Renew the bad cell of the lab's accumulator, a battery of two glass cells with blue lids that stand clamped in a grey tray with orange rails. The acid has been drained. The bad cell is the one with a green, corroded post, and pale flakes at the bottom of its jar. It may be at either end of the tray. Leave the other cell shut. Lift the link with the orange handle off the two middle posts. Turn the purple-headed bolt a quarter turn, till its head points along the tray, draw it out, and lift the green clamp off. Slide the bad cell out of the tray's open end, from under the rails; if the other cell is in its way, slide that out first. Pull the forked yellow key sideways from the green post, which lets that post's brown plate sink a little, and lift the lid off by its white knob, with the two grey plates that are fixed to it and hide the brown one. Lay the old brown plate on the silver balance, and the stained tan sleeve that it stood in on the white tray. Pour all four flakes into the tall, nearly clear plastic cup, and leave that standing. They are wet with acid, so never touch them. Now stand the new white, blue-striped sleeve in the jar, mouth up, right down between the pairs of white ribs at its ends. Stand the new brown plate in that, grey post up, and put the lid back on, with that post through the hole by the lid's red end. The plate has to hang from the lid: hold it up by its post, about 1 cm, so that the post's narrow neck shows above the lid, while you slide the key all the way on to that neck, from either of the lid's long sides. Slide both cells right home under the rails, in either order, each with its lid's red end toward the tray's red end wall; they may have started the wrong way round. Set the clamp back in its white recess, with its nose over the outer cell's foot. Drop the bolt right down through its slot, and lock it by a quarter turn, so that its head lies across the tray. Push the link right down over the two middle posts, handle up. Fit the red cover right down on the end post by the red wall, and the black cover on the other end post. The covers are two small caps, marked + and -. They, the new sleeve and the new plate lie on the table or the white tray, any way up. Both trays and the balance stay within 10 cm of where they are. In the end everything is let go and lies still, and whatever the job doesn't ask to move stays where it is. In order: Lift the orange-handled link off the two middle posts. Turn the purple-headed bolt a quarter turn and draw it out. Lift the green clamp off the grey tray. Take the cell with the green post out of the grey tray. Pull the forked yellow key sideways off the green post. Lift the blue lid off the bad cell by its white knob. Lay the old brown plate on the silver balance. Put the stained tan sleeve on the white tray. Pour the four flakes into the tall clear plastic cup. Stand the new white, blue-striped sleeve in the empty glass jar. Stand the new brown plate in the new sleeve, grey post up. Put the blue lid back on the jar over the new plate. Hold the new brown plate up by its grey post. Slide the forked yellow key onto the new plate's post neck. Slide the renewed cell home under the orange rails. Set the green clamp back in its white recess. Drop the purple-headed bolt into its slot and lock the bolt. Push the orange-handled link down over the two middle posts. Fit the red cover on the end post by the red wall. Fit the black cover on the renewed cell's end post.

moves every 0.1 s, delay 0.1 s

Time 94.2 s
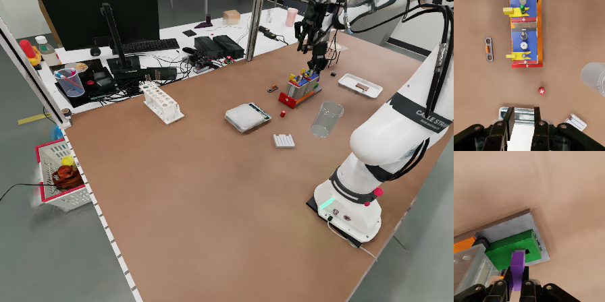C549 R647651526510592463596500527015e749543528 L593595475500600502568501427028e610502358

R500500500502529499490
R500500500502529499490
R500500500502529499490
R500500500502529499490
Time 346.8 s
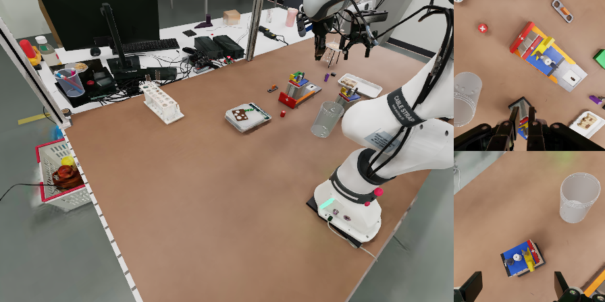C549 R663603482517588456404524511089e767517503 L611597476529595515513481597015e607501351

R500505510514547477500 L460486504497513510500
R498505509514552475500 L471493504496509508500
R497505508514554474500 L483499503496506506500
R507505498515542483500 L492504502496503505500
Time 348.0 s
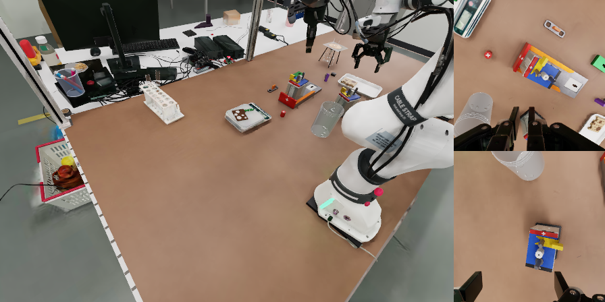C549 R674614471509598481452521585089e779510495 L601593477524596513523481595015e607501353

R504545511515508506500 L498504499496501503500
R501540512513507506500 L498504499496501503500
R497534512512506506500 L498503500496501503500
R495524512509505505500 L498503501497501503500
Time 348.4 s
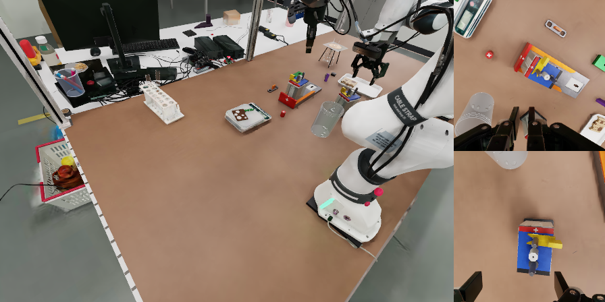C549 R676626471505600491456510589089e780509493 L601593477523597511524483595015e607501354

R493521511508504504500 L499502502
R493518511507503504500
R492518511506503503500
R492517510506502503500
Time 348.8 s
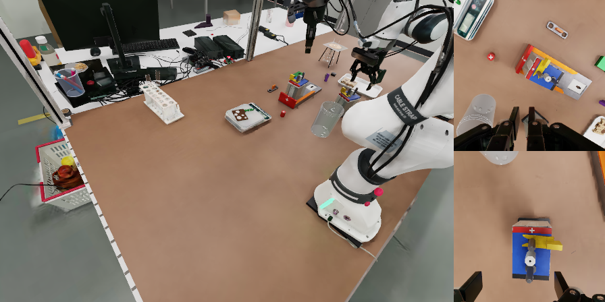C549 R677631471503600494458506590089e779510492 L601594477522597510525484595015e608502355

R492516509506502503500
R492515509506502503500
R492514509506502503500e493504500
R492514509505502503500e493504500
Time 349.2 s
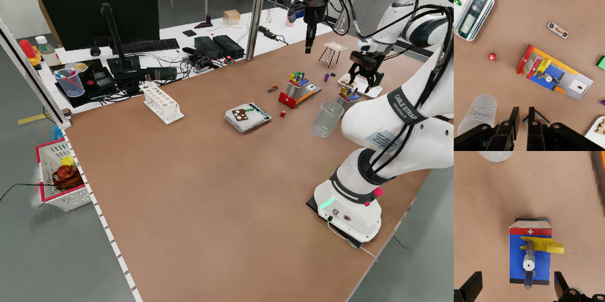C549 R677635472503600496458505591089e778511491 L601594477521597510526485595015e608502355

R492511509505502503500
R493509509504502503500
R493506509504502503500
R493505508503501503500
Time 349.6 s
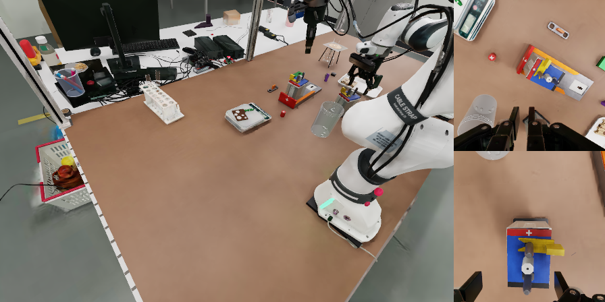C549 R677636472503600497459504591089e777512491 L601594477521597510525485596015e608502355

R493504508503501503500
R493504508503501503500
R493504509503501503500
R493504509503501503500
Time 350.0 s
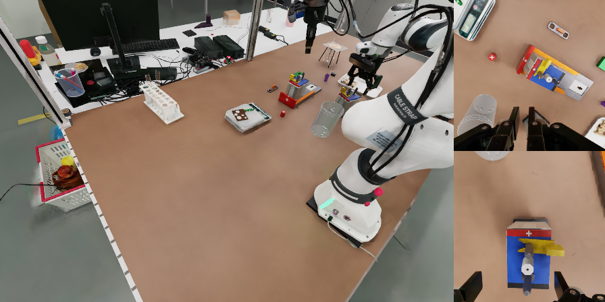C549 R676636472502600497459504591089e777512491 L601594477521597510525485596015e608502355

R494504509503501502500
R494504508503501502500
R494504508503501502500
R494504508503501502500
R494504508504501502500
R494504508504501502500
R494504507503501502500
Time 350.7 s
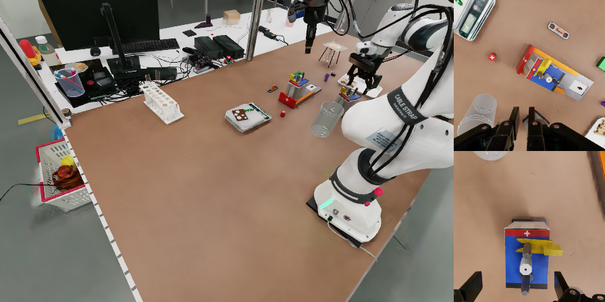C549 R676637472502600498459503591089e777512491 L601594477521597510525485596015e608502355

R494504505502501502500
R494504505502501502500
R495503505502501502500
R495503505502501502500
R495503505502501502500
R495503505
R496504505
R497503504
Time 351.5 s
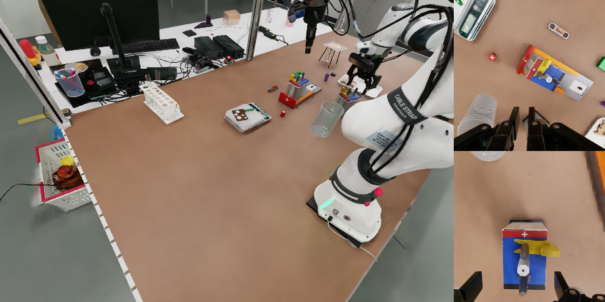C549 R675637473501600499459501591089e777512491 L601594477521597510525485596015e608502355

R498503503
R498502502
R498501502
R498501502
R496507501
R494513500
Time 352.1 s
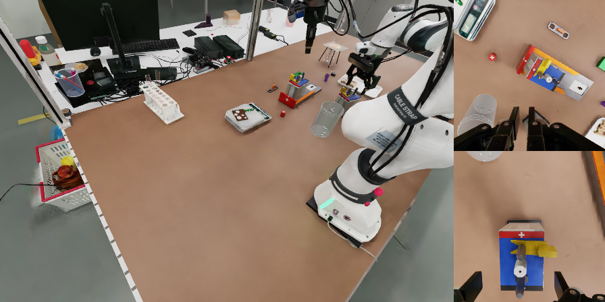C549 R675637474500600500459500591089e776512491 L601594477521597510525485596015e608502355

R494520500
R495525500500501501500
R496526500
R498525499
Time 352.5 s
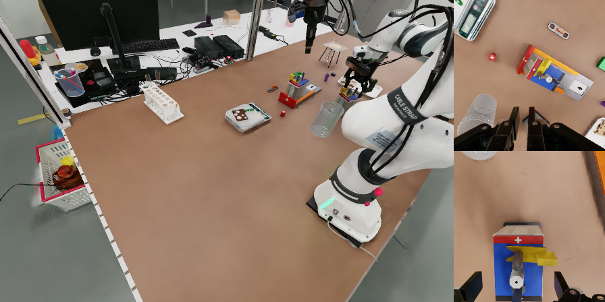C549 R674644474499600500460499591089e773514490 L601594477521597510525485596015e608502355

R500520499
R501515498
R501510498
R501507498
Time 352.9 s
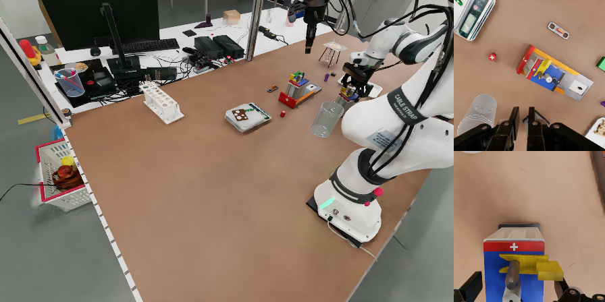C549 R674649474499600501459499591089e771516489 L601594477521597510525485596015e608502355

R501504498
R502502498
R501501498
R501500497
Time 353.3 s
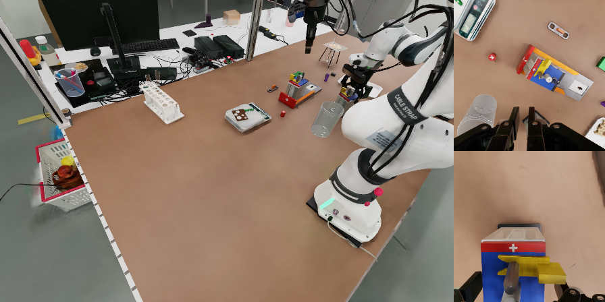C549 R674650475499600501459499591089e770516489 L601594477521597510525485596015e608502355

R501500497498501500460
R501500497498501500460
R501500497498501500460
R501500498498501500460
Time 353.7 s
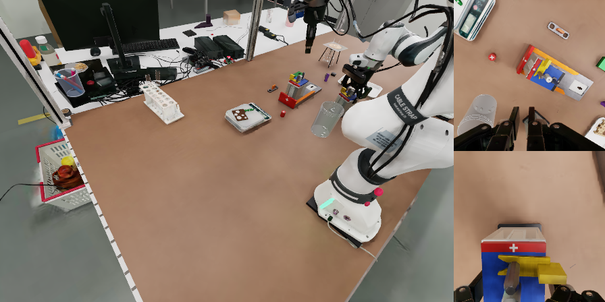C549 R674651474499600501459499591067e770516489 L601594477521597510525485596015e608502355

R501500499498501500460
R501500499498501500460
R501500499498501500460
hold
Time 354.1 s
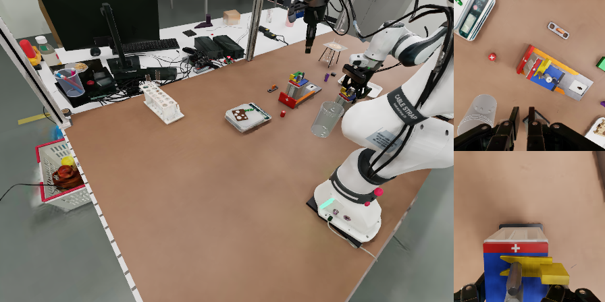C549 R674650474499600501460499591067e770516489 L601594477521597510525485596015e608502355

hold
hold
R501500498
R503500498
R505500498
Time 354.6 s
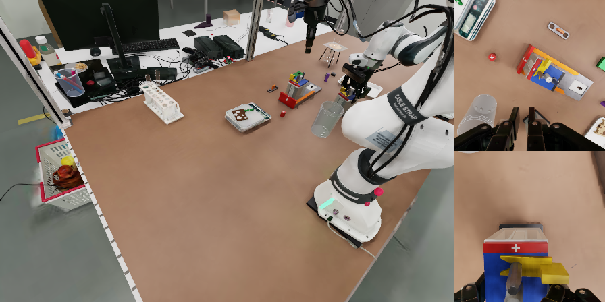C549 R674650474499600500461500592067e770516489 L601594477521597510525485596015e608502355

R506492498
R507483498
R503474505500498499490
R497464511500497499490
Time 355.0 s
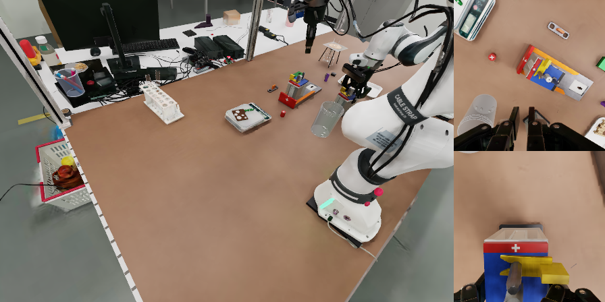C549 R674650475499600500461500592067e771516490 L601594477521597510525485596015e608502355

R488461523500494499490
R480460534500492500490
R477464535500493500490
R477469539500492499490
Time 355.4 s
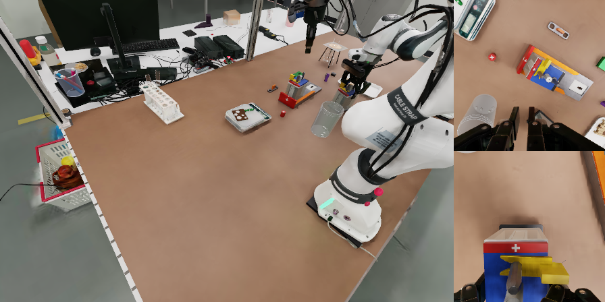C549 R672646482498600499458500591067e771515492 L601594477521597510525485596015e608502355

R479472540501491499490
R478475542501491499490
R482478530501493499490
R479479530501492499490
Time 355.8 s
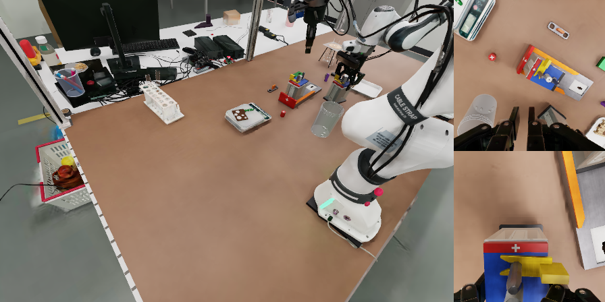C549 R668643495498600499453500588067e770515496 L601594477521597510525485596015e608502355

R477480532501491499490
R473480538501491499490
R477481530501493499490
R476481533501493499490
